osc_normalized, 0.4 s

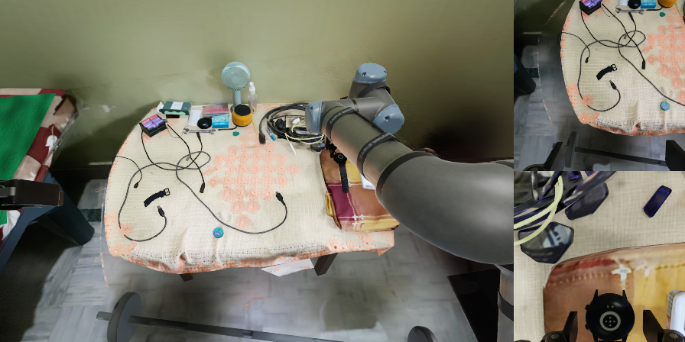R 761 -322 53, 0 0 -100, -7 -100 0, 61. L 374 310 421, 48 -2 -88, 0 -100 2, 88. Camera 146 -4 762, 62 -3 -79, -4 -100 0

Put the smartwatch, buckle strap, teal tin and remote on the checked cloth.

[0.003, -0.001, 0.149, 0.000, 0.003, 0.000, -0.40, 0.000, 0.000, 0.000, 0.000, 0.000, 0.000, -1.00]
